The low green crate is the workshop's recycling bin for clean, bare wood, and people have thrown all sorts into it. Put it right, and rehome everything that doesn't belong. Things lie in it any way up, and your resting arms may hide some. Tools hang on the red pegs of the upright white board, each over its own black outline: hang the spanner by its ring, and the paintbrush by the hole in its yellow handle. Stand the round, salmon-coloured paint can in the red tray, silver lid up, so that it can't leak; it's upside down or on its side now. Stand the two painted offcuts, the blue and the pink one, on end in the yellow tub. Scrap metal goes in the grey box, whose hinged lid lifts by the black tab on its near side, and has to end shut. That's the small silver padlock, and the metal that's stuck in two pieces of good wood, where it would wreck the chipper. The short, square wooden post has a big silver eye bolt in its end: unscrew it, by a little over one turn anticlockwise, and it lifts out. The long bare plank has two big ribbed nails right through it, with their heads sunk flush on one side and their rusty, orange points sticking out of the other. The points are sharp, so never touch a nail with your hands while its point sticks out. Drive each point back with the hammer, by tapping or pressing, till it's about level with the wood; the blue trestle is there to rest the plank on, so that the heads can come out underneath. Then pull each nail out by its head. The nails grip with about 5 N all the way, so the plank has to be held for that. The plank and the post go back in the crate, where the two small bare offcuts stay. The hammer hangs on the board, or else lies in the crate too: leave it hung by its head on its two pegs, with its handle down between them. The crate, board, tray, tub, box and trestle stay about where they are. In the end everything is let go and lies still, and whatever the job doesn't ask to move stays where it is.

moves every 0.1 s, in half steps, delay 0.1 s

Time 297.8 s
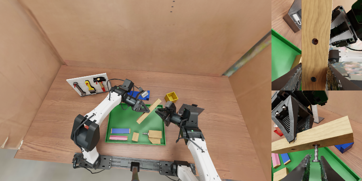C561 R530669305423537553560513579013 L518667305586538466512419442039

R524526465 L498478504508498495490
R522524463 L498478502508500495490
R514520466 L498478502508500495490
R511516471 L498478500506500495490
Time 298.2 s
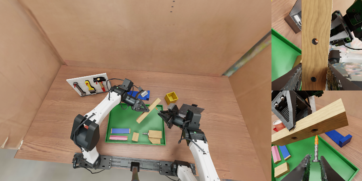C561 R535671302425538553562514577013 L518666305587538467512420442039

R511516473500498504500 L498478500506500495490
R509514475 L498478500506500495490
R504510479500496504500 L498484500
R500506486500496502500 L498490500502500498490
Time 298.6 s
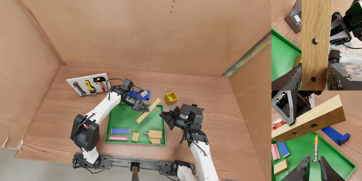C561 R537672301425538554562513577013 L518666305587538467513420442039

R499504490 L498492500
R499502490 L498492500
R499502492 L500492500
R499502492 L500492500
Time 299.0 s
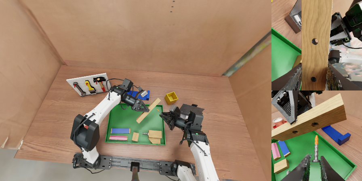C561 R537672300425538554562512578013 L518666305587538467513420442039

R499500492 L500492500
R499500492 L500492500
R499500492 L500492500
R499500492 L500492500
R499500492 L500492500
R499500492 L500492500
R499500494 L500492500
R499502494 L500494500
R499502494 L500494500
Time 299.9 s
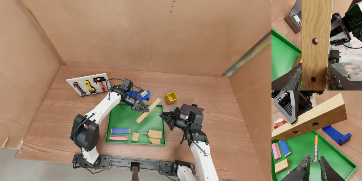C561 R537672300424538553561513578013 L518666305587537467512420442039

R499504494 L500494500
R500504496 L500494500
R500504496 L500494500
R500504496 L500494500
R500504496 L500494500
R499504494 L500494500
R500504496 L500496500
R502504496 L500496500
R502504496 L498496500
R502504496 L498496500
R500504496 L500496500
R500506496
